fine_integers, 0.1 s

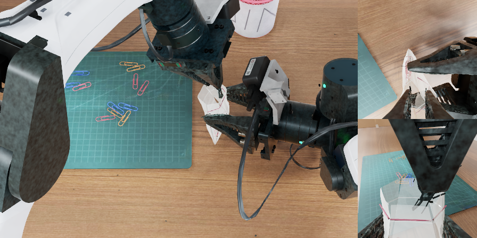R 369 -17 69, 32 93 -19, 94 -33 -3, 48. L 388 -5 116, -7 -36 -93, -32 -88 36, 14. Camera -22 7 715, 50 5 -87, 4 -100 -3
36857,-1669,6927,-16229,-11208,-13129,4810,38785,-503,11583,27304,-4633,-148,1414

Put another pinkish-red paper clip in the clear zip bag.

36818,-1519,7063,-16158,-11268,-13136,4276,39184,1012,13673,28008,-4005,-277,1340
